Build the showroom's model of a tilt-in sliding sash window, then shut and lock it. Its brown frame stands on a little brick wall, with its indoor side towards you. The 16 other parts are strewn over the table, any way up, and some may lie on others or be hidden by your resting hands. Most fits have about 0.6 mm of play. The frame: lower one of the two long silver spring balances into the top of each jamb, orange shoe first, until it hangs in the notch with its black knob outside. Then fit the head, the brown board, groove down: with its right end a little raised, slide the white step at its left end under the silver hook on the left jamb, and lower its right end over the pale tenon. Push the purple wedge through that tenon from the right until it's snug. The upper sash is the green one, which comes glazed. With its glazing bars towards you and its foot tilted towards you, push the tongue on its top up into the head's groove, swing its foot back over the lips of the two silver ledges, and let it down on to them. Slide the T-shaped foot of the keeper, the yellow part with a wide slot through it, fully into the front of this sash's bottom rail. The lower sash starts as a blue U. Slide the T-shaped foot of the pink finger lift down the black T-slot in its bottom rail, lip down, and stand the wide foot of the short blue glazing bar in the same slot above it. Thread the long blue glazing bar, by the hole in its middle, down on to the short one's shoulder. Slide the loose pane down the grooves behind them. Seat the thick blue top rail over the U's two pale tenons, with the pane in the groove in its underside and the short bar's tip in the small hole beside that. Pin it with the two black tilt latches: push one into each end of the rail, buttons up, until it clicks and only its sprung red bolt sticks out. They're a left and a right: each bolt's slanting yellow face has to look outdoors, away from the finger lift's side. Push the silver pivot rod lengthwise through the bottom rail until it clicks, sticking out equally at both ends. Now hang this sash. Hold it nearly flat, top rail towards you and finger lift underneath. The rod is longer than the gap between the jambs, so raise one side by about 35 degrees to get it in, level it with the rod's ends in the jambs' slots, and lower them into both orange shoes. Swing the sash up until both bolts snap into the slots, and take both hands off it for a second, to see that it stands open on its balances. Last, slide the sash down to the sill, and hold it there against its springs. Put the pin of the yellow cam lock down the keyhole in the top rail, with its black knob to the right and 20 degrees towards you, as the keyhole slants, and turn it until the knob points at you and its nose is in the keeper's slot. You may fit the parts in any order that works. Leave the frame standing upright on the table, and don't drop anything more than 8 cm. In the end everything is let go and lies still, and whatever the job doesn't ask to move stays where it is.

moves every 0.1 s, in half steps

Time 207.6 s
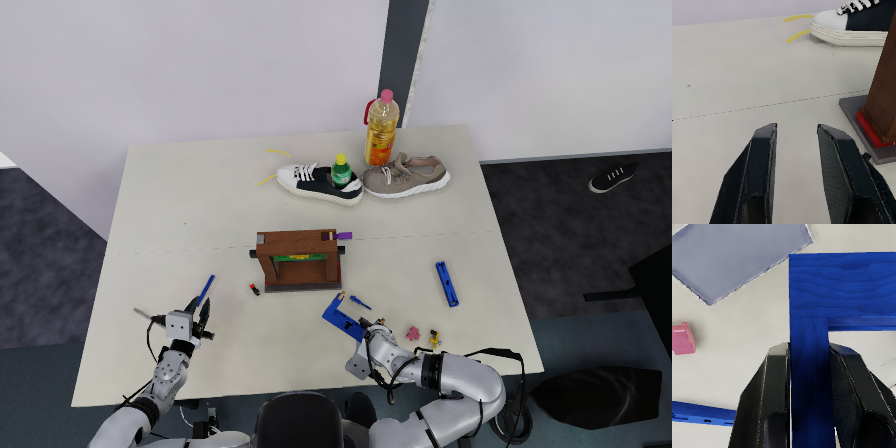C562 R525735299498592540415478547016e566680263 L427720315515520597599503484021e414681237

R461504534529466481490
R452504539531466482490
R454514535527468481490
R449518536526468478490
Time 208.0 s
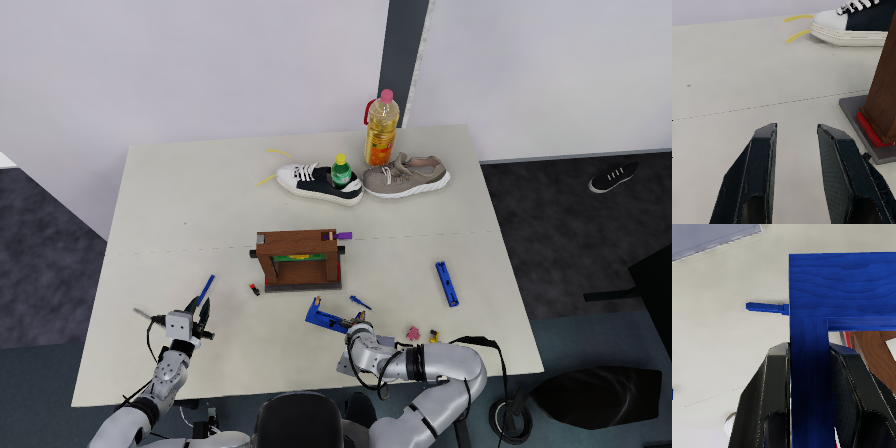C562 R515736305496584554405481523016e561685271 L427720315515520597599503484021e414681237

R451520532526468478490
R468516521517480483490
R474514516515482484490
R471514514514482486490
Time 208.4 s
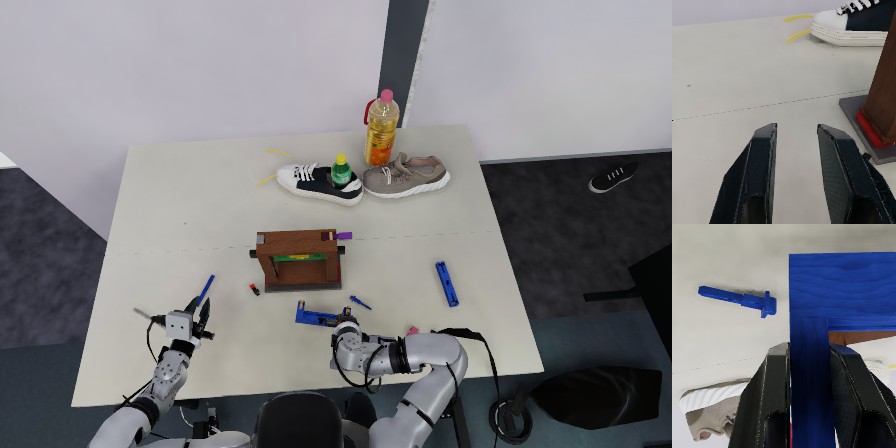C562 R508739309496579562401488508016e554689277 L427720315515520597599503484021e414681237

R468516511514480486490
R478512511511486489490
R482510508510488491490
R483510504507490492490
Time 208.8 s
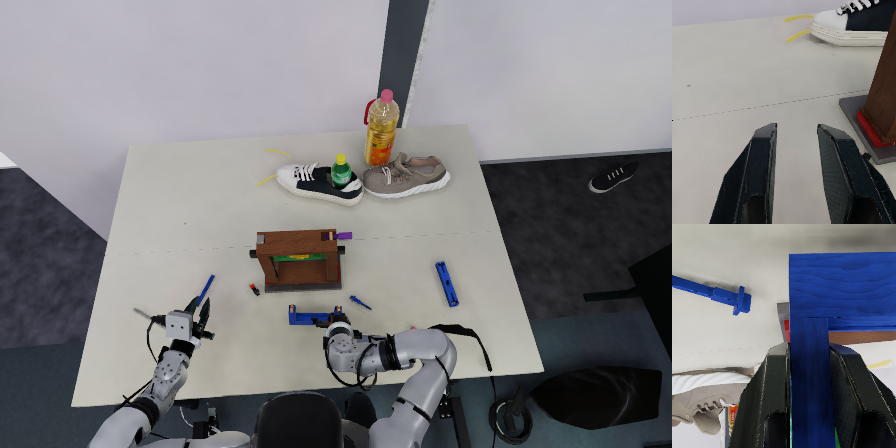C562 R504740311495575566400494499016e550691280 L427720315515520597599503484021e414681237

R481510503507490492490
R484508502507490492490
R484508502507490492490
R484508502507490492490
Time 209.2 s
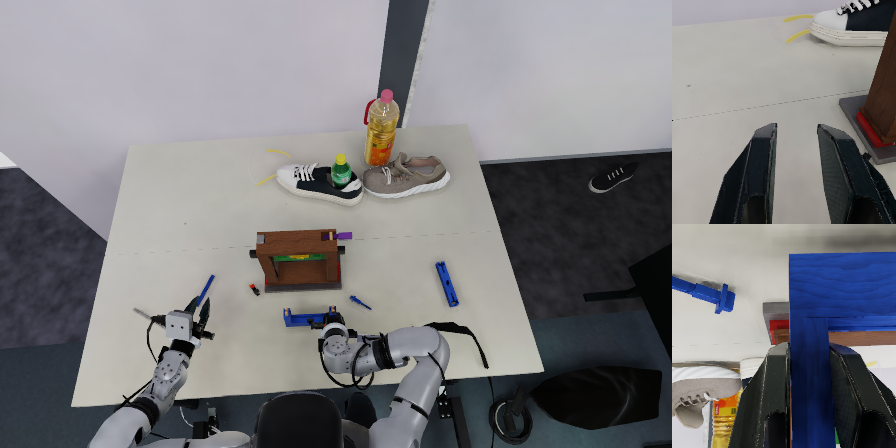C562 R501742311494573568400498494016e547692281 L427720315515520597599503484021e414681237

R488506502507492494490
R494504500503494497490
R496502499
R496502499
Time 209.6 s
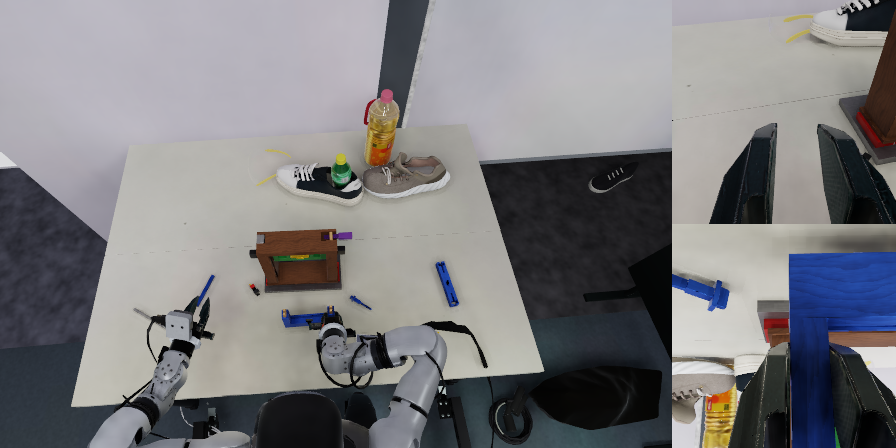C562 R501742312495572569400500492016e546692282 L427720315515520597599503484021e414681237

R496502499
R496502499
R497502497
R498502499
hold
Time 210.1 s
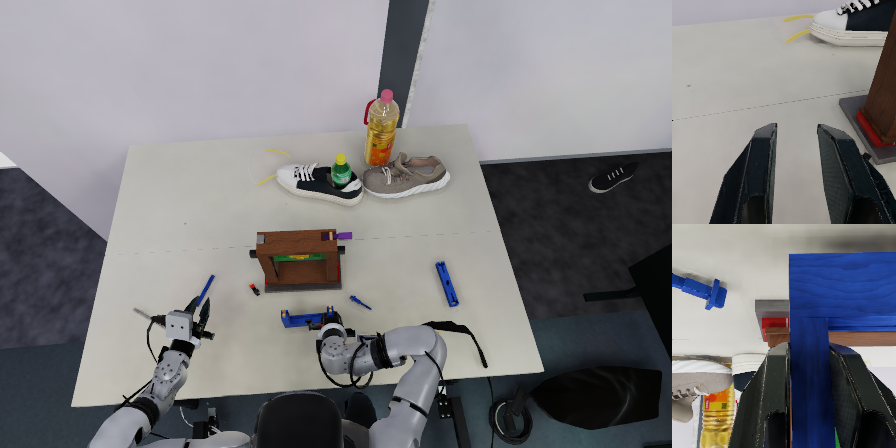C562 R500742312494572569400500491016e546692282 L427720315515520597599503484021e414681237

hold
R501512498
R501518498
R500520500
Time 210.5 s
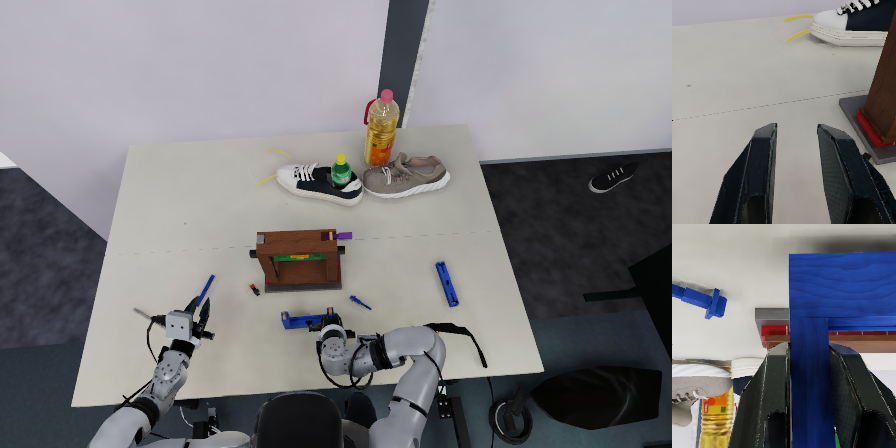C562 R500744311494572569400500491016e546694282 L427720315515520597599503484021e414681237

R499512502
R499512502
R500514500
R500514500
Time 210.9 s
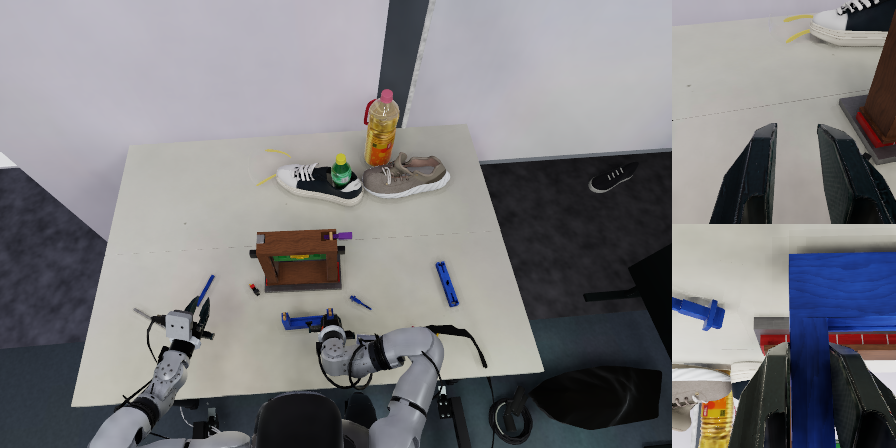C562 R500746311494572569400500491016e545695282 L427720315515520597599503484021e414681237

R502512501
R500510500
R500508500
hold
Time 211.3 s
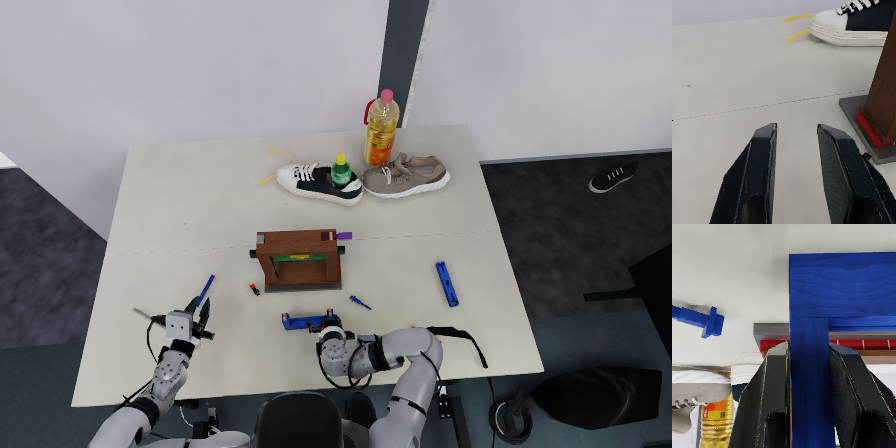C562 R500747312494572570400500491016e545696282 L427720315515520597599503484021e414681237

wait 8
R500500500
R500500500500500500518
R500502500500500500518
R500500500500502500514
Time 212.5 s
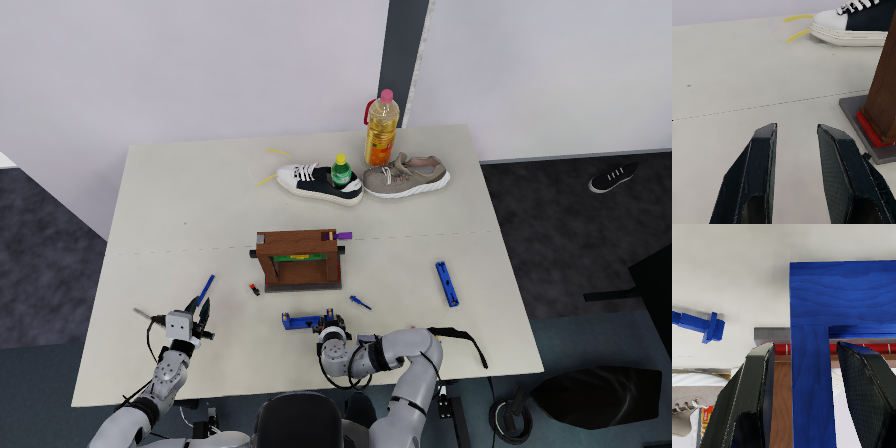C562 R500748311494572569400500491032e545697282 L427720315515520597599503484021e414681237

R499494502
R499494502
R499494502
R499494504
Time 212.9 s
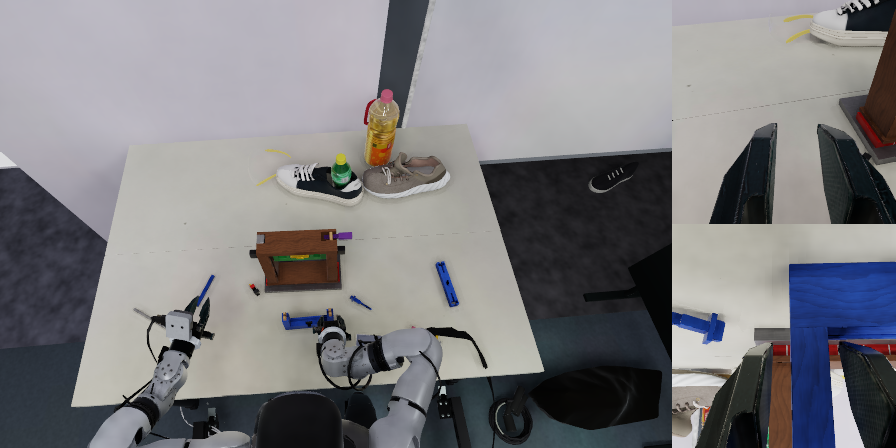C562 R500748311494572569400500491033e545697282 L427720315515520597599503484021e414681237

R500482489
R502468475
R500460461
R499458459
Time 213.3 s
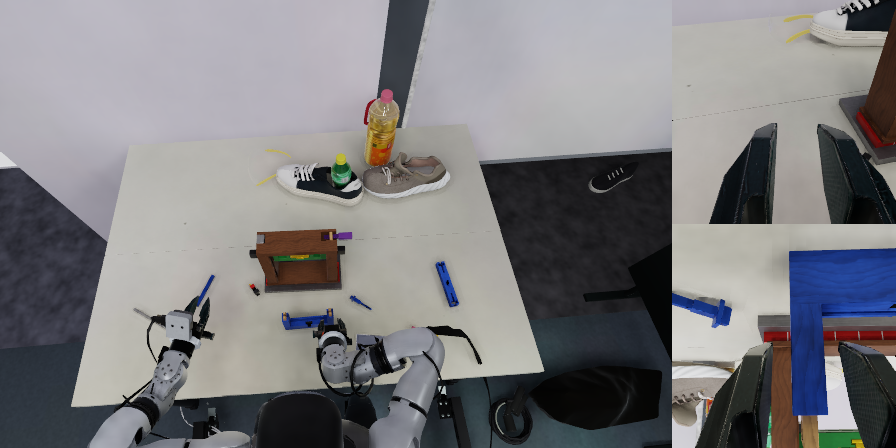C562 R501744308494572569400500492033e546695282 L427720315515520597599503484021e414681237

R501460460
R503460460
R522480472495508502528
R540500486490520504528e518486492
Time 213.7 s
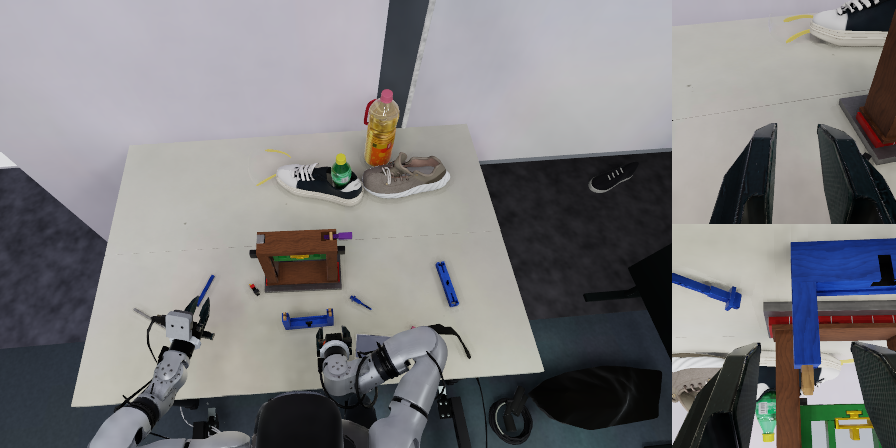C562 R502738302494572569400500492045e547693281 L427720315515520597599503484021e414681237

R557514493486532507516e527488487
R566524490480536507500
R569524489480540507500
R568524486480540507500
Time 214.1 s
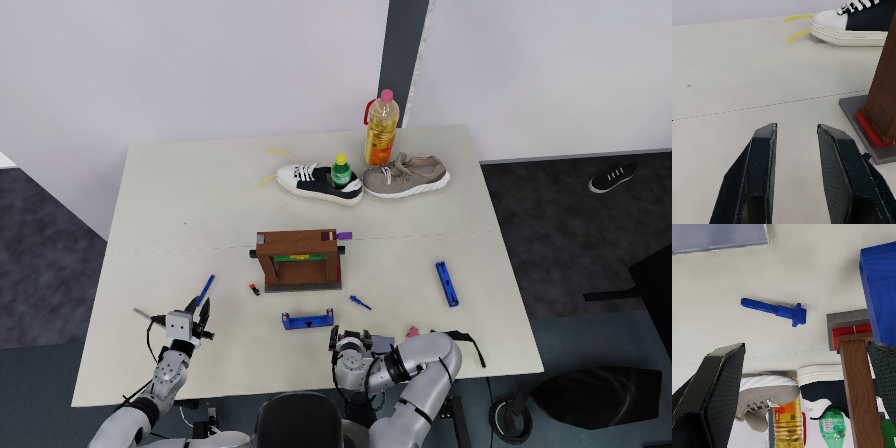C562 R515740301508578562402495518061e553691278 L427720315515520597599503484021e414681237

R562522486484540509500
R561518488485542509500
R559516487485542509500
R558514489485542509500
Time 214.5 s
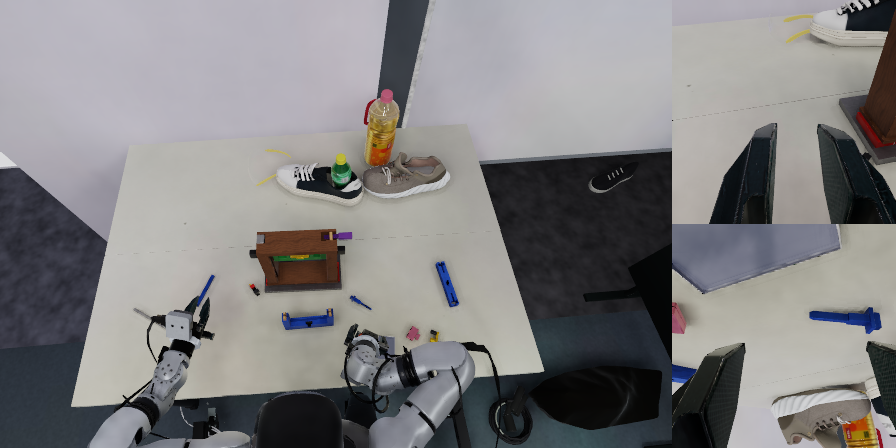C562 R526742300519583552410493543061e559690273 L427720315515520597599503484021e414681237

R558514491488542508500e518484481
R556512490490544509500e515484484
R559512492491546507500
R560514490489546506500
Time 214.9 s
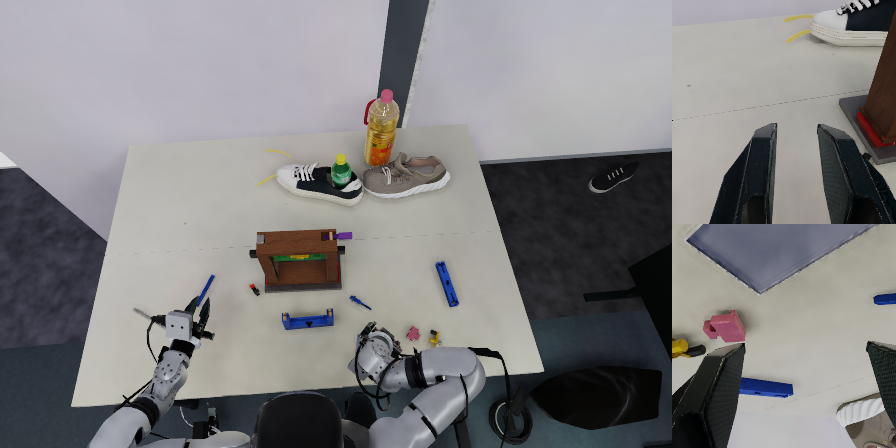C562 R536743299527587542425491566061e562688270 L427720315515520597599503484021e414681237

R554512494491546505500
R551508497493546506500
R548506500495546507500
R548504500496546509500
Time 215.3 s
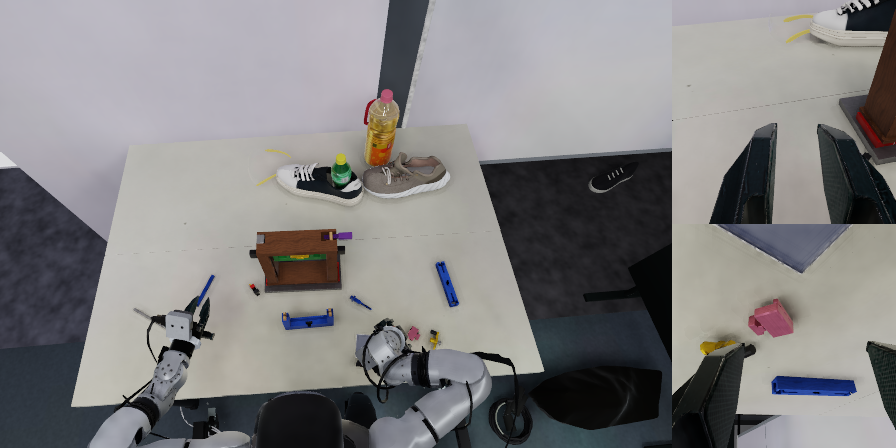C562 R544744299533589531446491584061e564687268 L427720315515520597599503484021e414681237

R544506503498546510500
R542504504498546510500
R536504506498546510500
R535502505498546510500
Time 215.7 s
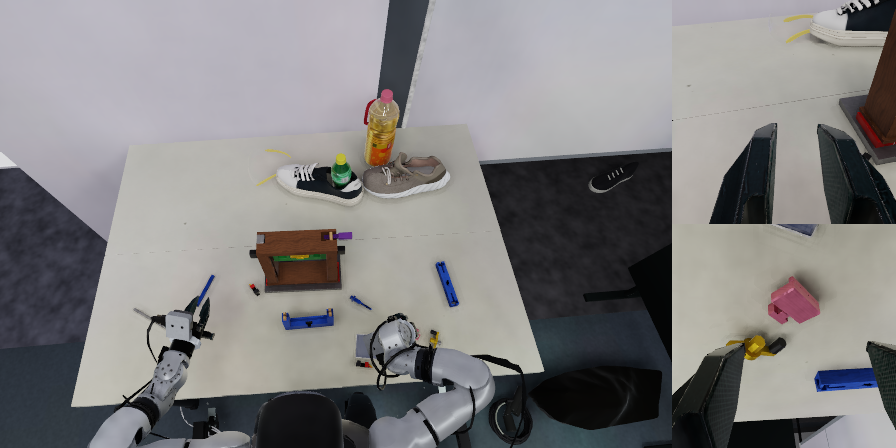C562 R551744300535591521471489595061e565687266 L427720315515520597599503484021e414681237

R530504506498548510500e496494505
R526504506498546510500e495494507
R523506503497548512500
R522510500495546513500
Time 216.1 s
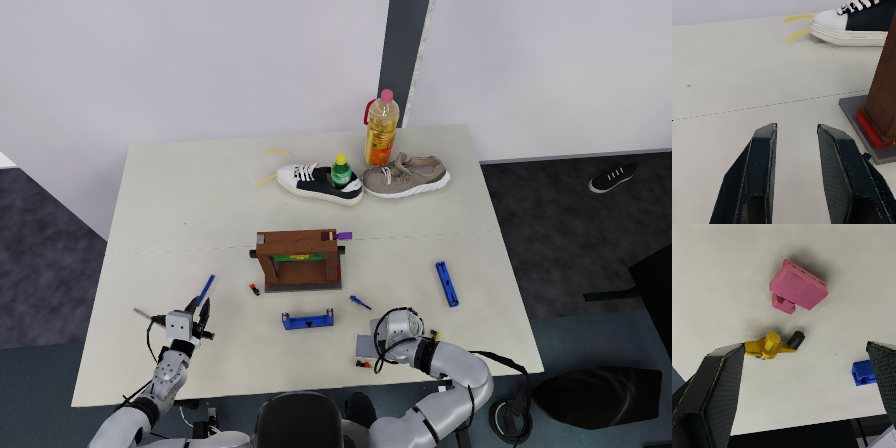C562 R554745301533594511498489599061e564687267 L427720315515520597599503484021e414681237

R513506505497546514500
R508506507497546514500
R503508503496546516500
R501510503494546515500
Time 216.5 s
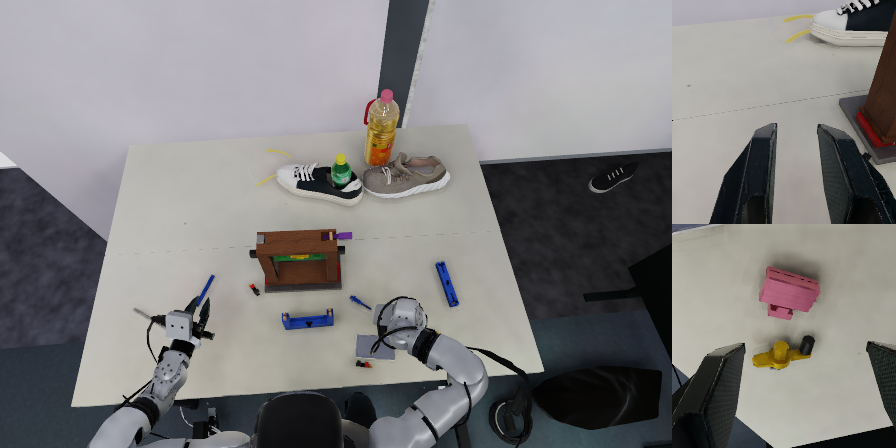C562 R555746302527596502524491597061e563689269 L427720315515520597599503484021e414681237

R495510502494546515500
R493510501492546514500
R497506501494532510500
R496506499494528509500
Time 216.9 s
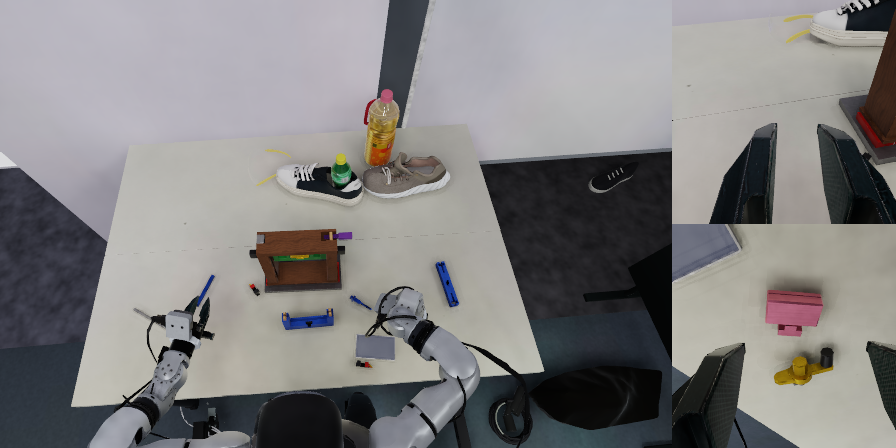C562 R554747303520598493545497589061e560691272 L427720315515520597599503484021e414681237

R492506499494528509500e487496512
R492506499495522507500e488492513
R500504496497512503500
R505506493496506500500
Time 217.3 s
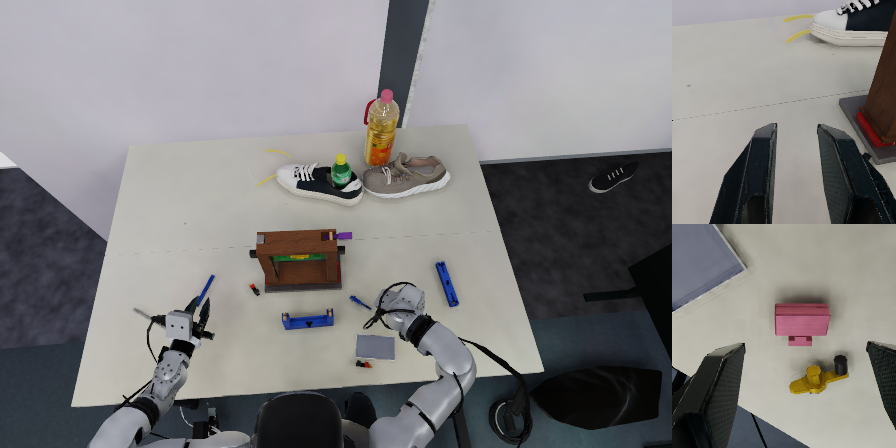C562 R552748303515598489554501584061e559690273 L427720315515520597599503484021e414681237

R503502497
R504502500
hold
hold
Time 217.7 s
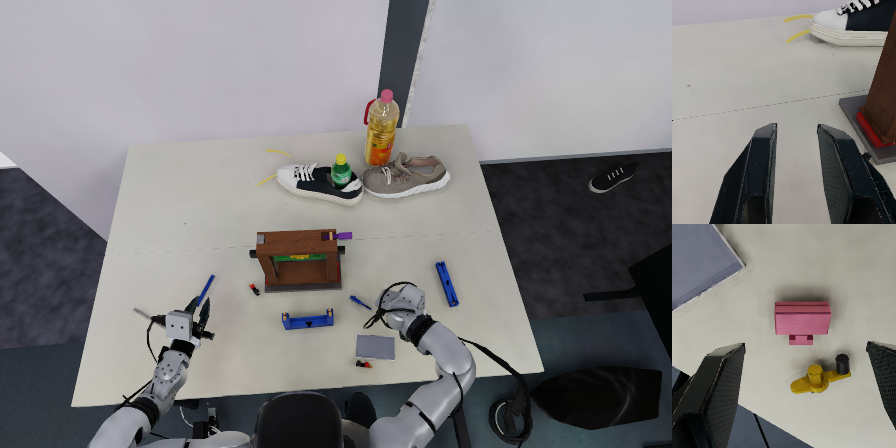C562 R552748303515598489555501583061e559690274 L427720315515520597599503484021e414681237

hold
hold
R503518497502500501495
R509538495504500501495
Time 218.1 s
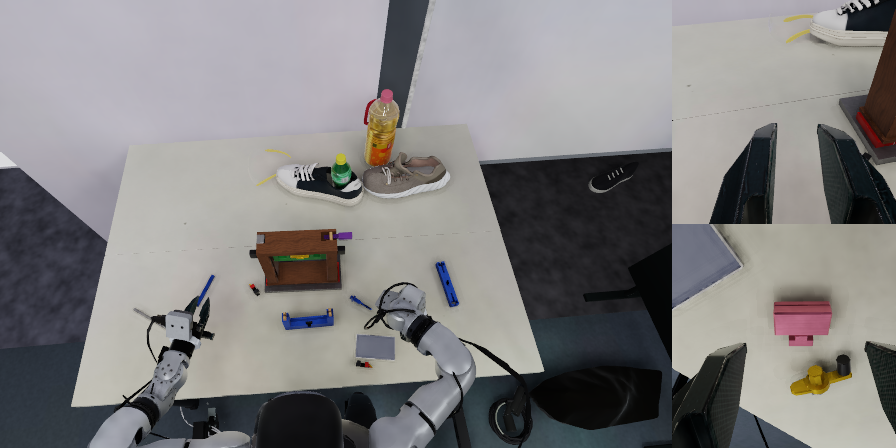C562 R553750302515598488556501583058e559691273 L427720315515520597599503484021e414681237

R506542496
R502534501
R501524503
R502520501
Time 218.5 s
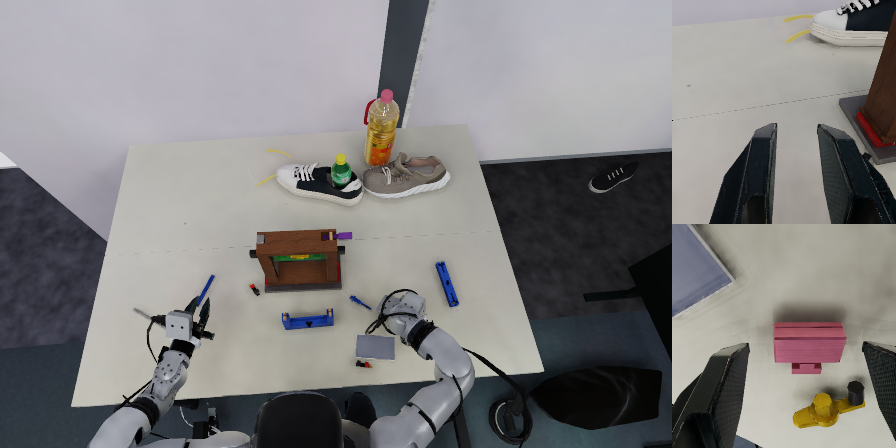C562 R554756301514598490555501583057e560695272 L427720315515520597599503484021e414681237

R502510501
R502504501
hold
hold
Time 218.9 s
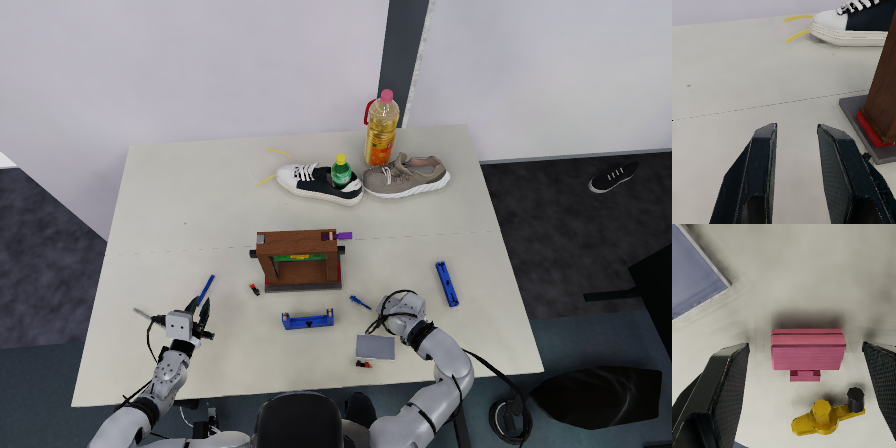C562 R554757302514598490555501584057e559696272 L427720315515520597599503484021e414681237

R501502498501502503460
R501502498501502503460
R500500500500500500460
R502500501500500500467
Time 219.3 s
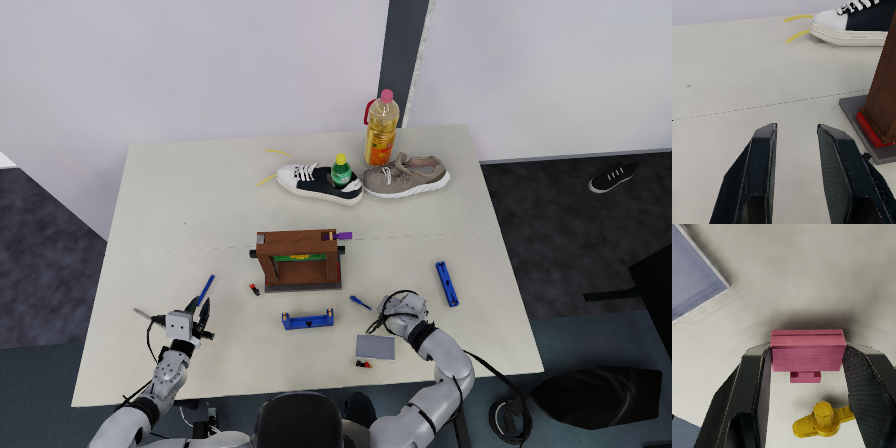C562 R554757302513599490556501583034e560696272 L427720315515520597599503484021e414681237

R503500499500500500467
R500500500500500500467
R501486498
R500472500
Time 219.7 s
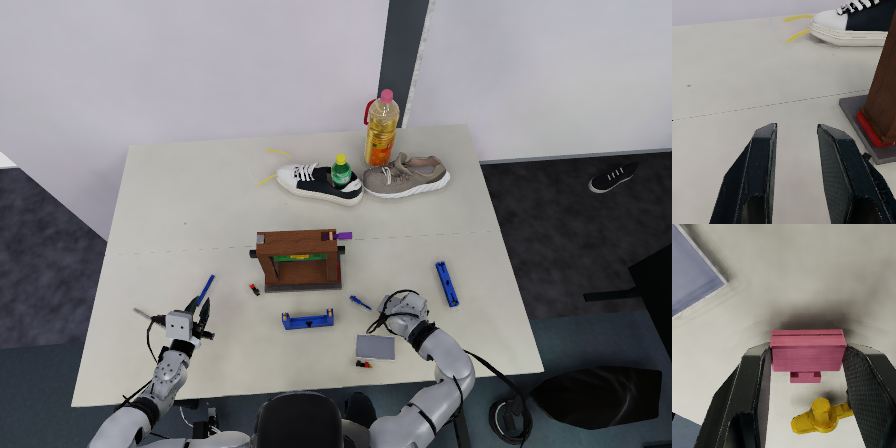C562 R554756302513599491556500583034e560695272 L427720315515520597599503484021e414681237

R500456500
R501448498
R501466496
R500486496
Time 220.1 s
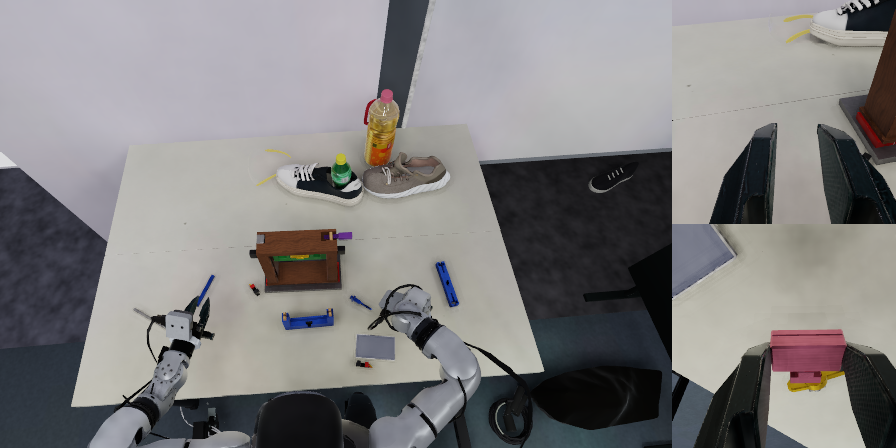C562 R554749302513599491556500583034e561690272 L427720315515520597599503484021e414681237

hold
hold
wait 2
R481492494500486500490
R461484489499474504490
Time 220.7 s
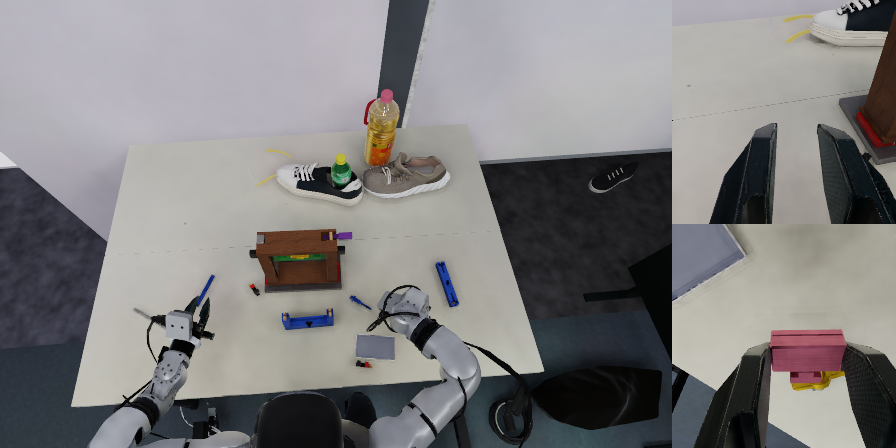C562 R553748302513599490554501584034e561690272 L427720315515520597599503484021e414681237

R445480480498462506490
R443480475498458506490
R444482469496454505490
R446482468497454503490
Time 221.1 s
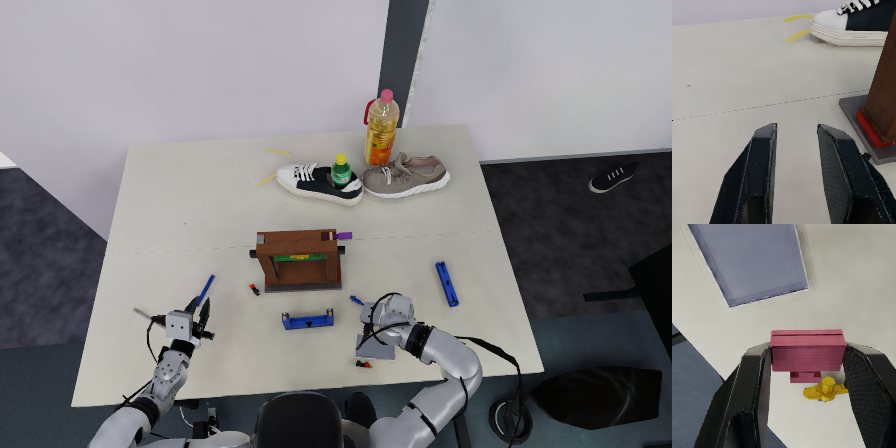C562 R542744297512599493529503596034e560687272 L427720315515520597599503484021e414681237

R451484467497454503490
R453488466497454501490
R455490467497452501490
R457492468498452499490e485480511
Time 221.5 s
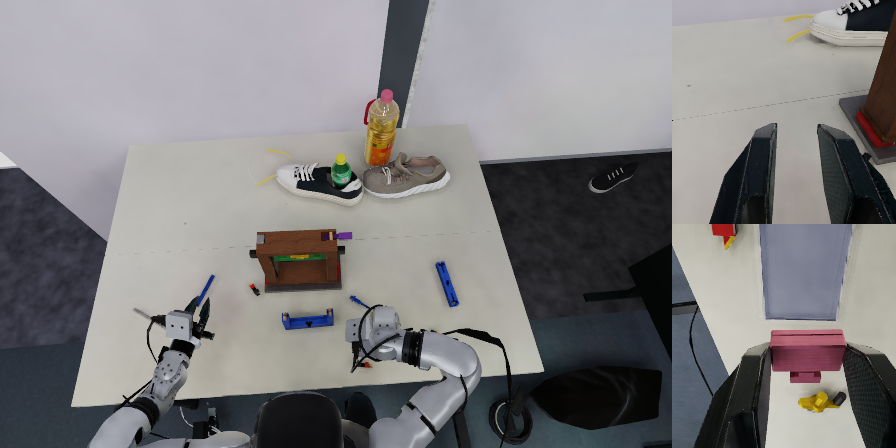C562 R534741293513599497501503600034e559684273 L427720315515520597599503484021e414681237

R460494471498452499490e484480513
R461498467496454499490
R463502470498454499490
R460500475500452500490
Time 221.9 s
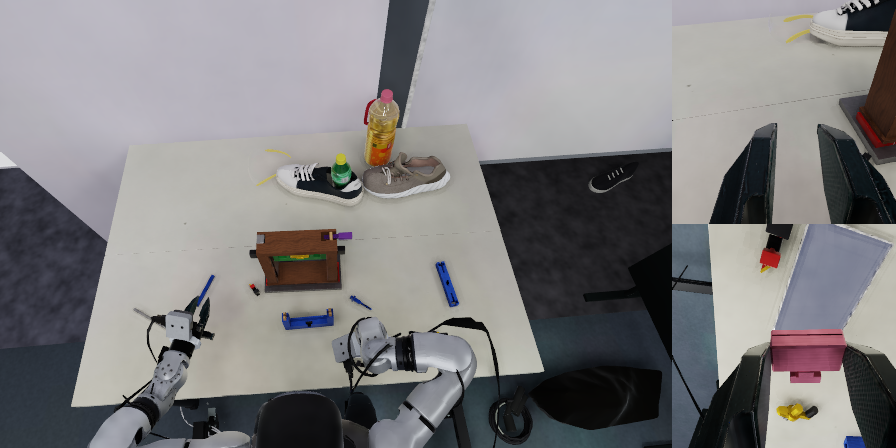C562 R527739288514599500474503596034e556681275 L427720315515520597599503484021e414681237

R459500484502452501490
R459502490504452501490
R457504494504452501490
R456504497504452500490
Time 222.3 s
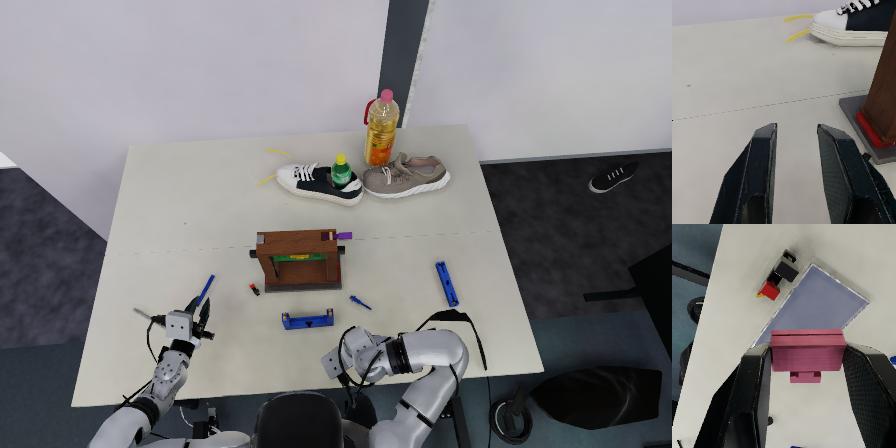C562 R521739287512599506451501587034e553680278 L427720315515520597599503484021e414681237

R454504503506454500490
R452506507506454500490
R451508510508454501490
R447508513508454501490
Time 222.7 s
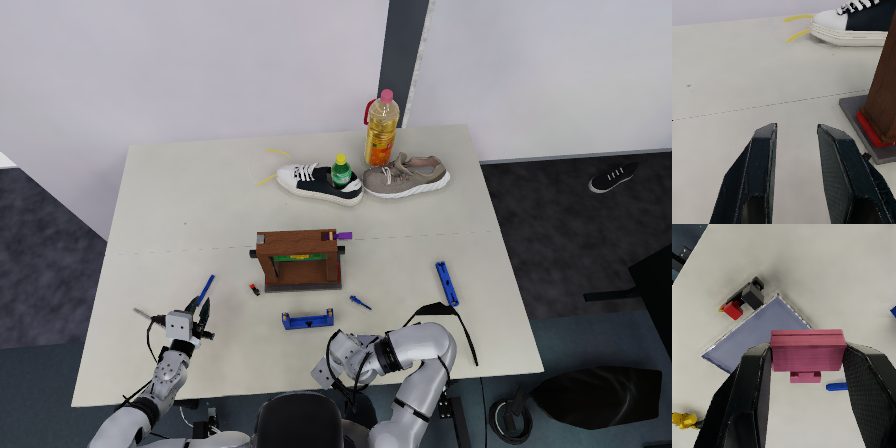C562 R511739288508599514425497566034e547679281 L427720315515520597599503484021e414681237

R445508519509454499490
R444508521509454499490
R445508525510454497490
R446508526510456497490
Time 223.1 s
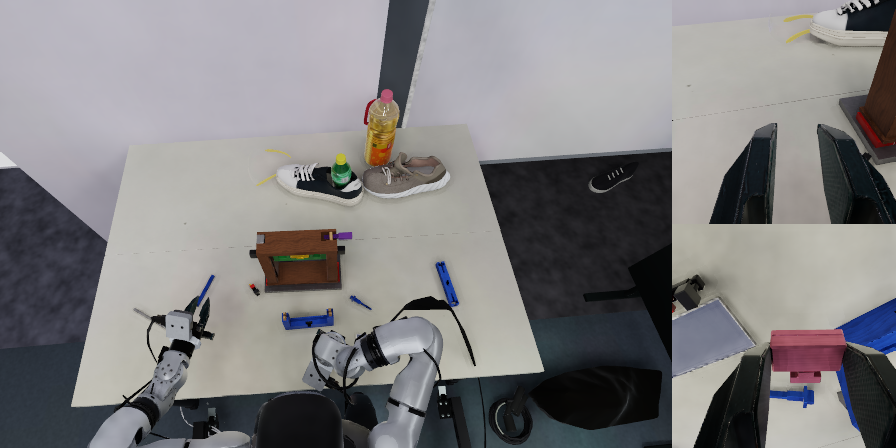C562 R501740292504598522410494543034e540679283 L427720315515520597599503484021e414681237

R448508528509454495490
R449508529507454494490
R453506531506454491490
R456506530506454491490
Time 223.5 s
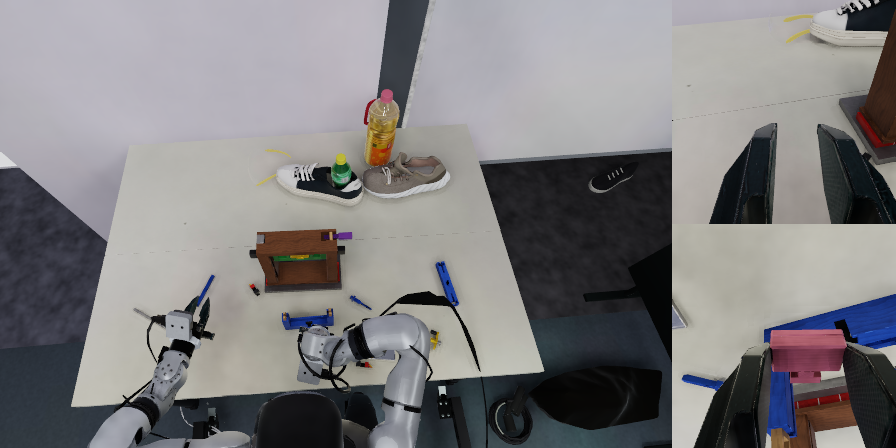C562 R493741297500596527401496516034e535678285 L427720315515520597599503484021e414681237

R463504528504458491490
R469504524499460491490
R479510520499470493490
R485516516498480495490
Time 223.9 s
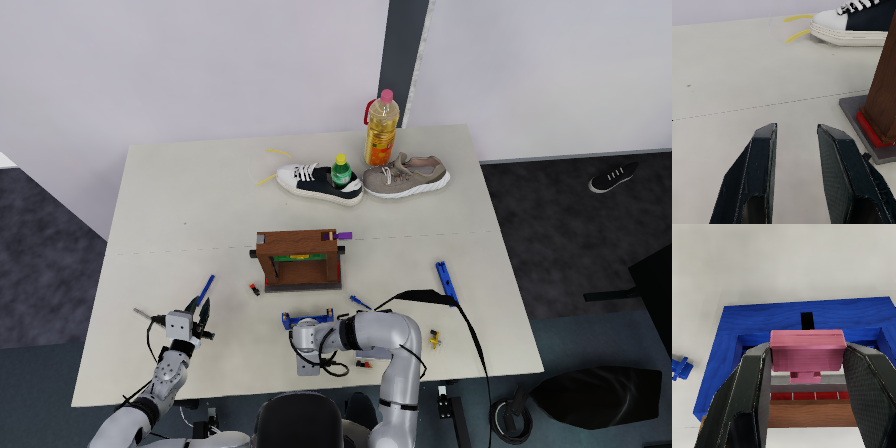C562 R488742301499596528400501495034e531678285 L427720315515520597599503484021e414681237

R492512510499490497490
R496514505
R497518501
R497520501
